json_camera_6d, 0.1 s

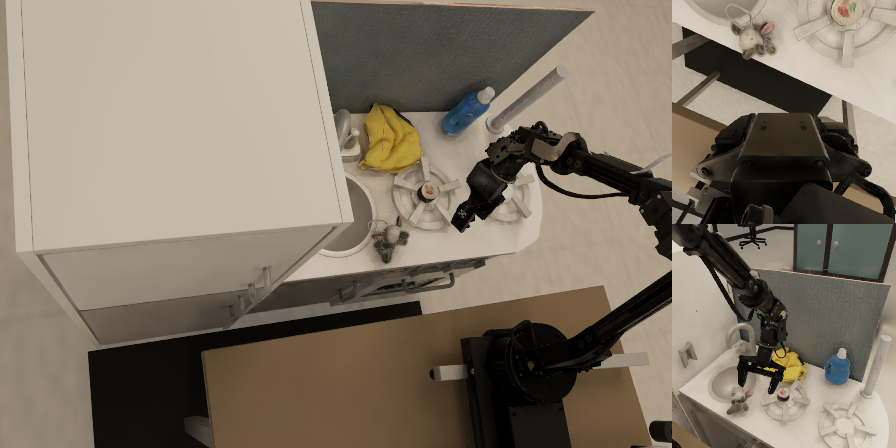R 208 -11 848, -31 64 71, 72 -33 61, 56. Camera 850, 32 -29 -90
{"arm": {"position": [0.208, -0.011, 0.848], "rotation": [-0.626, -0.697, 0.351, 0.715, -0.333, 0.614], "gripper": 0.056}}

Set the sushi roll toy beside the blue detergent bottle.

{"arm": {"position": [0.206, -0.015, 0.855], "rotation": [-0.603, -0.720, 0.342, 0.731, -0.328, 0.599], "gripper": 0.056}}
